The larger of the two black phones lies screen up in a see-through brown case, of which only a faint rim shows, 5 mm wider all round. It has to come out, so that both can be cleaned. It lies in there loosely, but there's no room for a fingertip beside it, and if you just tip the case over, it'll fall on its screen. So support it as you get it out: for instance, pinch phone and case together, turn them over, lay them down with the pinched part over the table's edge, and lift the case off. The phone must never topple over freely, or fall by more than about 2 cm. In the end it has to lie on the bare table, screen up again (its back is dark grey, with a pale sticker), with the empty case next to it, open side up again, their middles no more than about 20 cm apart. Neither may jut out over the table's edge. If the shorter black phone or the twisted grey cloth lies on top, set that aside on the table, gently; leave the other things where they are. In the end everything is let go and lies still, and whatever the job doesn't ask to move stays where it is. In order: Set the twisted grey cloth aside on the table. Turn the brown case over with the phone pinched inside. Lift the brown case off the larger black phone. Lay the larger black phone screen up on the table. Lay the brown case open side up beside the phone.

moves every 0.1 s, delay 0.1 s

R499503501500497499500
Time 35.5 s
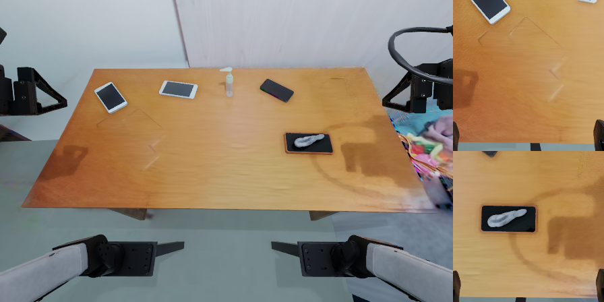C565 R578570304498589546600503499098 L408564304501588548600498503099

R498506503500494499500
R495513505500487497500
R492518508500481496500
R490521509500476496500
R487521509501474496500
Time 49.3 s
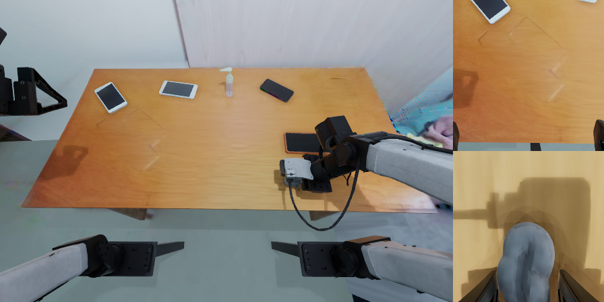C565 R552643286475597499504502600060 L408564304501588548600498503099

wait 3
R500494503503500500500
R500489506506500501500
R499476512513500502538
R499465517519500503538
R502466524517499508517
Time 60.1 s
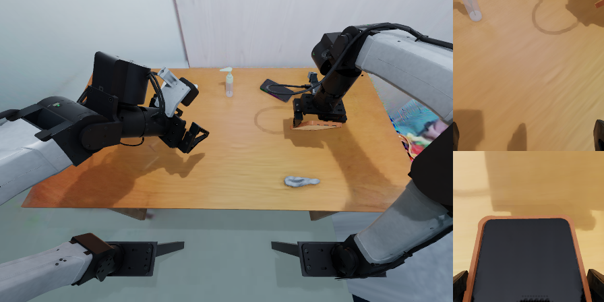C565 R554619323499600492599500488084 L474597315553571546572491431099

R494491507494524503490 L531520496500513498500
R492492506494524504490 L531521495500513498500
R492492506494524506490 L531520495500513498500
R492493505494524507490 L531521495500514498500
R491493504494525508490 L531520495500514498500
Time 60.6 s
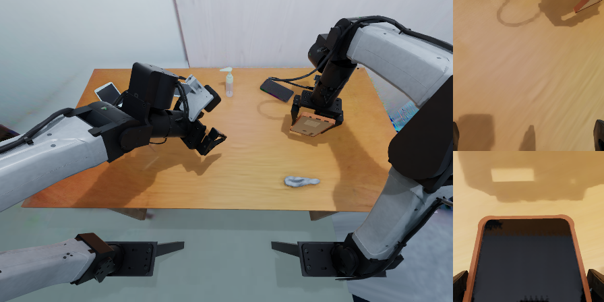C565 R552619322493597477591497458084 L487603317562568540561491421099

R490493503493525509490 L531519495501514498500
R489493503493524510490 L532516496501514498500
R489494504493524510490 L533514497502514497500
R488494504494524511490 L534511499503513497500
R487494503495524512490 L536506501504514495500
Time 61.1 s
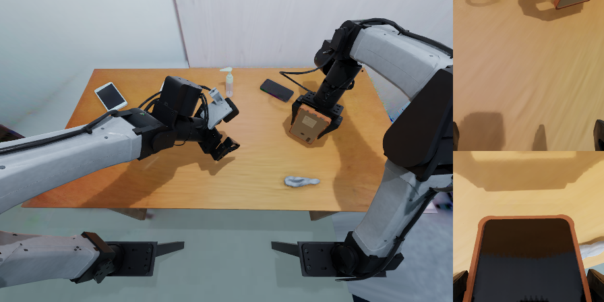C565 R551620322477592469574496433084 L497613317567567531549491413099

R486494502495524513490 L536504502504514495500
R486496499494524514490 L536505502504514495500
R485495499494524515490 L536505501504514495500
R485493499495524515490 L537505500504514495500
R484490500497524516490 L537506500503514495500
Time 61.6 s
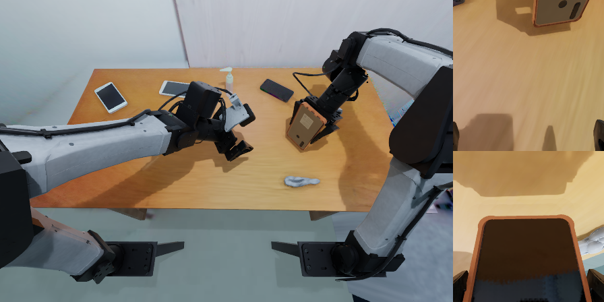C565 R548623322456584469551495414084 L509619319573564524536493407099

R484487501498524516490 L537506500503514495500
R483482502500525517490 L536507500504514495500
R483479503501524517490 L535506500504514495500
R486476503502518513490 L526502499503511496500
R487478503502516512490 L525501499503510496500
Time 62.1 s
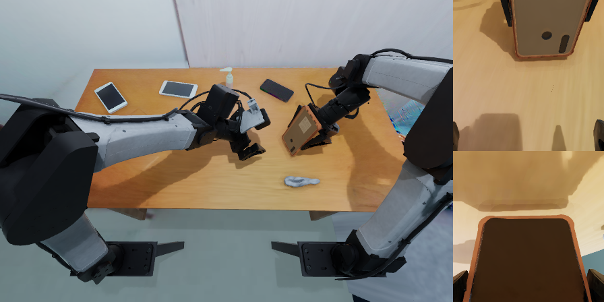C565 R545626321437575479525494403084 L520624321577562515523495403099

R488480505503515512490 L524500499503510496500
R489481504502514512490 L524500499503510496500
R491484504502510510490 L521501497502509496500
R491486505504507508490 L518500498502508496500
R493488505505505506490 L517499498502507497500
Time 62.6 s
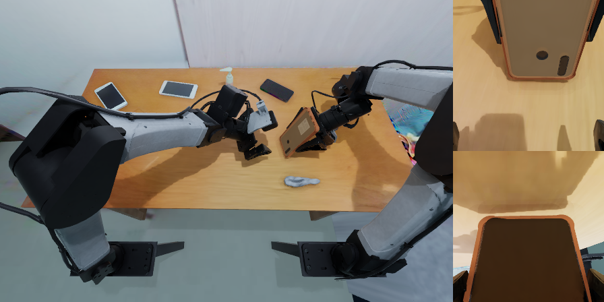C565 R544627322429569487511493401084 L525626321579560511516497401099

R494488505505504506490 L516498498502506497500
R494486504505503505490 L513497497501506497500
R494489504505502504490 L512498497501505497500
R495492505505501503490 L512499498501505497500
R496493505505500503490 L512499498501505497500
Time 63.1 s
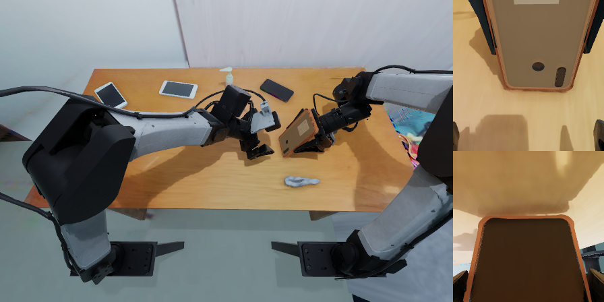C565 R543628322427567490507493400084 L527627322580559510514498401099

R496493505505500503490 L511498497501505497500
R496493505505500502490 L510496497501504497500
R496493505505500502490 L510496497501504497500
R496493505505499502490 L510496497501504497500
R496493504505499502490 L509496497500504497500
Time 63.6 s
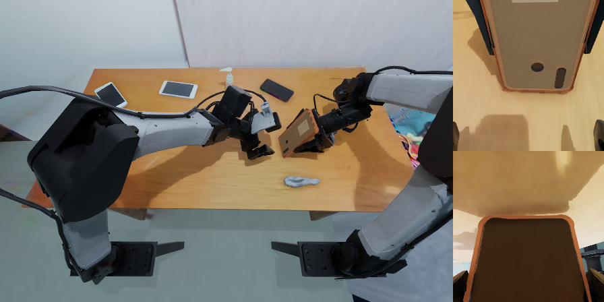C565 R543628322426567491506494400084 L528627322581559509512498401099

R496493504504499501490 L507497497500503498500
R496493503504499501490 L504498499
R497493501503499501490 L502499500
R497493500
R498493500
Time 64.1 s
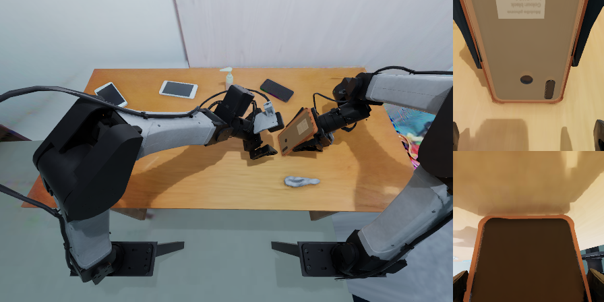C565 R543627323426567493507497400084 L530626321582557507510498400099

R499495500
R499497500
hold
hold
hold
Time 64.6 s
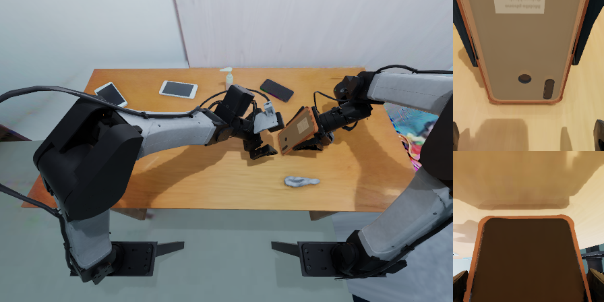C565 R543626323425566494507498400084 L530626321582557507509498400099

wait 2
L505503501
L511505501
L518509501501500501500
L520510502
L518510504
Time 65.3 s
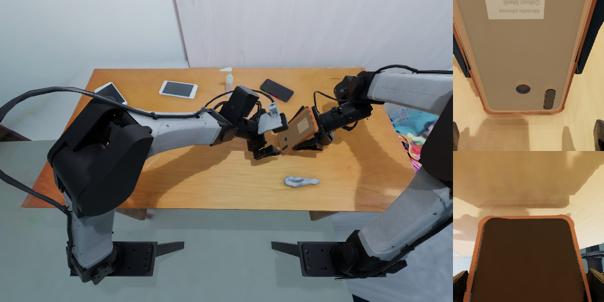C565 R543626323425566494507498400084 L535628321582557505507499400099

L510507505
L507506505500497501500
L508505505500497501500
L508506505500497501500
L508507503500497501500
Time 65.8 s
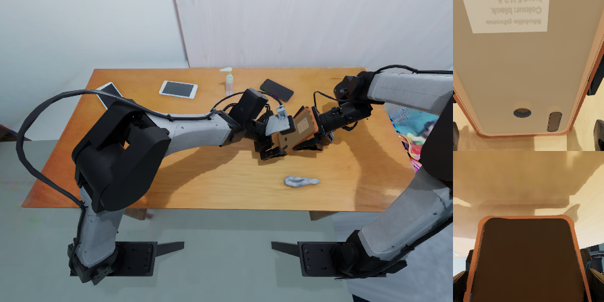C565 R543626323425566494507498400084 L540631322582557505506500400099

L506507503499496501500
L506506504499496501500
L506506504499496501500
L505505504500496501500
L503504503500497501500
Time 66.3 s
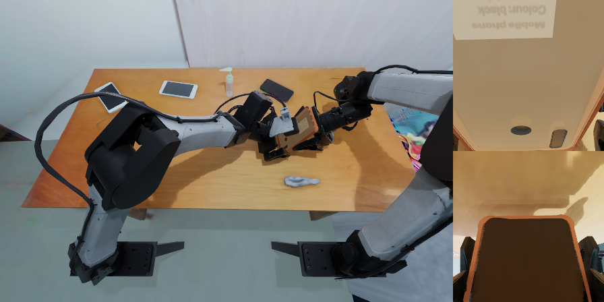C565 R543626323425566494507498400084 L543633322582557505506499400099

L501502503500497501500
L500501504500497501500
L499501504500497501500
L499502504500497501500
L499502503499497501500
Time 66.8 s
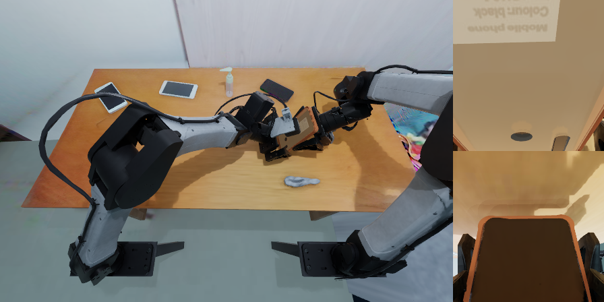C565 R543626323425566494507498400084 L543633322582557506507500400099

L499501502
hold
hold
hold
hold
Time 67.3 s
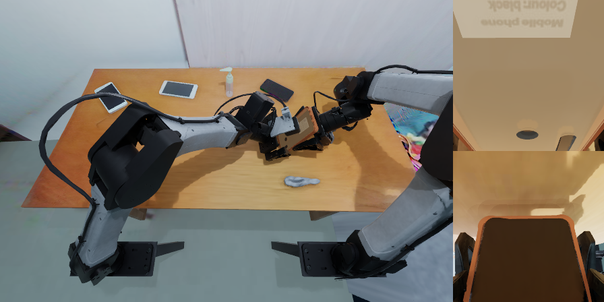C565 R543626323425566494507498400084 L543633323582557507509499400099

L500500499500500500493
L500500499500500500493
L500500499500500500486
L500500499500501500486
L500500500500500500486
L499500501500500500486
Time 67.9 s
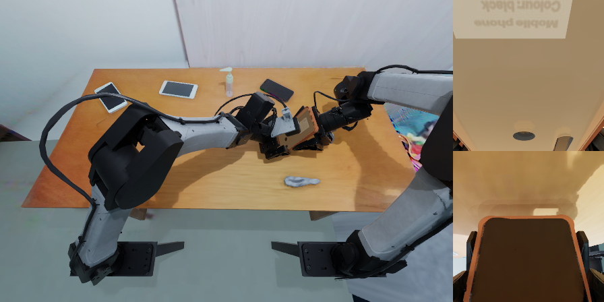C565 R543626323425566494507499400084 L543633322582558507509499400084

L499500501500500500493
L499500501500500500493
L499500501500500500493
hold
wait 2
R500500500500500500514
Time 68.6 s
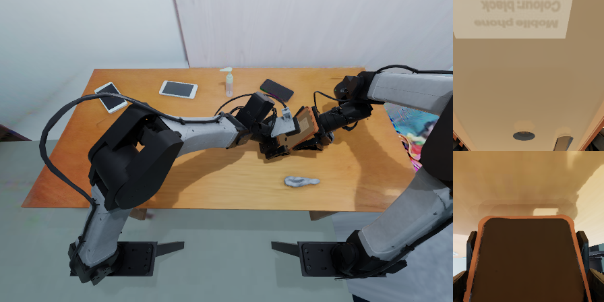C565 R543626323425566494507499400084 L543633322582558507509499400084

R500500500500500500512
R500500500500500500508
R501502500 L501498500
R501502500 L501497500
R501502500 L501497500
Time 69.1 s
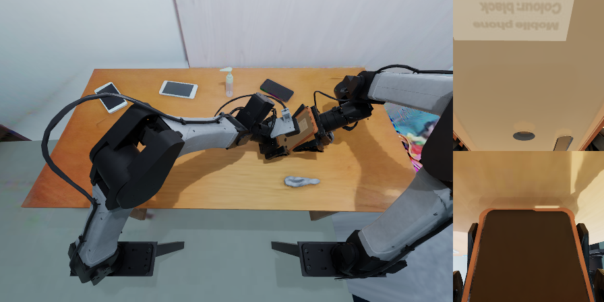C565 R542625323425565494507499400095 L543634322581558507509499400084

R501502500 L500496500501500498490
R501502500 L500496500501501497490
R501502500 L499497500501501495490
R501502500 L498499497500501493490
R501502500 L495502495499501492490
R501502500 L493504493497501492490
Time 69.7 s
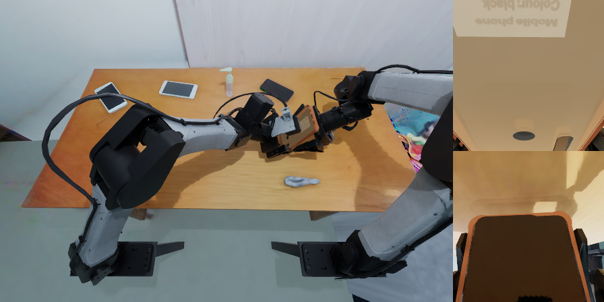C565 R542625323425565494507499400095 L544632323586551510509504400084

R501502500 L492503494496501492490
R501502500 L493503494495501492490
R501502500 L493503494495502492490
R501502500 L493505494495502492490
R501502500 L492508493495502492490
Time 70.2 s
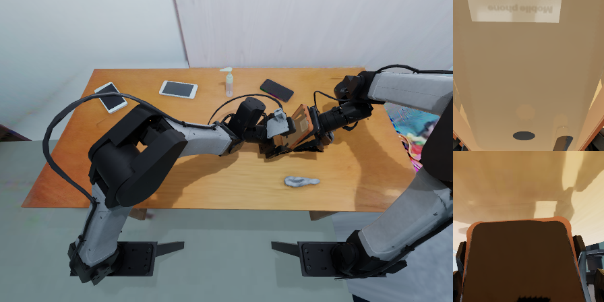C565 R542625323425566494507499400095 L544631324592539511510505401084

L491510493495502493490
L492510493494502495490
L493509493494502496490
L494508494495501498490
L494508494495501500490
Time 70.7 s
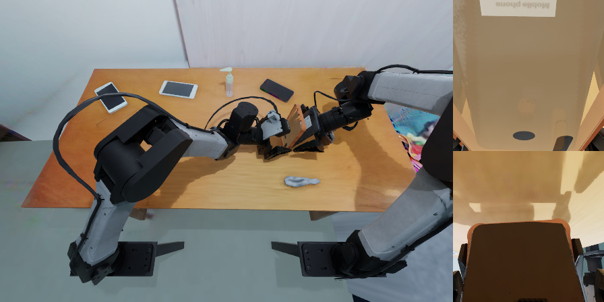C565 R542626323425566494507499400095 L543631323595531510509503400084

L494507495496501500490
L494507495496501500490
L495505497
L497503498
L499501499
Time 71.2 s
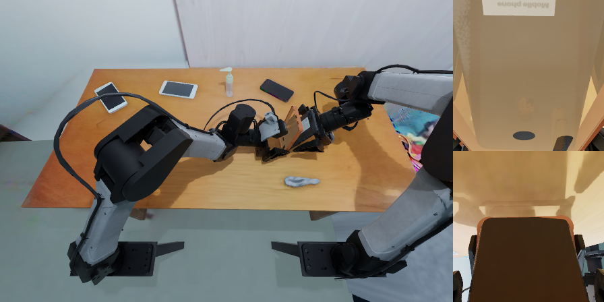C565 R542626323425566494507499400095 L542633322595531508509499400084

hold
hold
hold
R500501500500500500493
R500501500500500500493
R500501500499500500486
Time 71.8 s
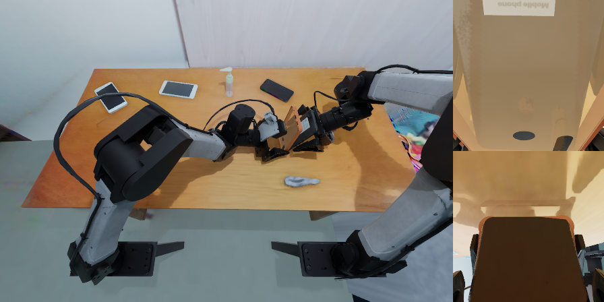C565 R542626323425566494507499400089 L542633322595531508508499400084

R500500500499500500486
R500500500500500500486
R500499501500500500486
R500499501500500500486
R500499501500500500493
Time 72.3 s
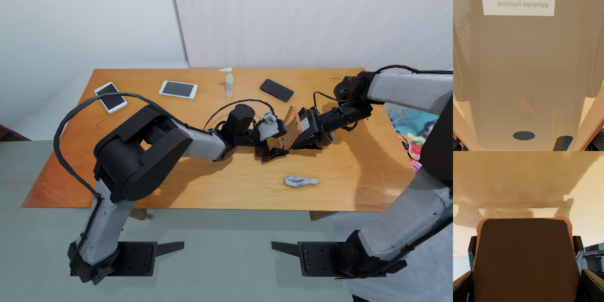C565 R542626323425566493507498400075 L541633322595531508509499400084

R500499501500500500493
R500499501500500500493
hold
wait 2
R504498502501502500490
R509496503502503500490
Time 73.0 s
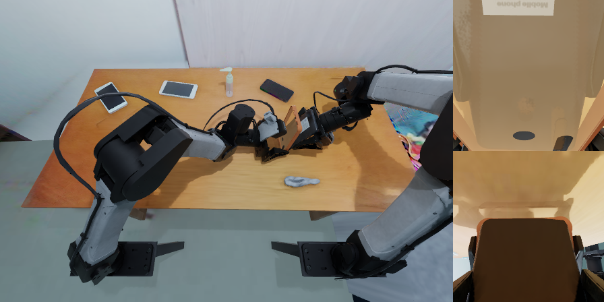C565 R542626323425566493507498400075 L541633322595531508509499400084

R517492506503505499490
R527489508505508498490
R529484508507507492490
R525478506508503488490
R521471504510500482490 L499498500501497499490
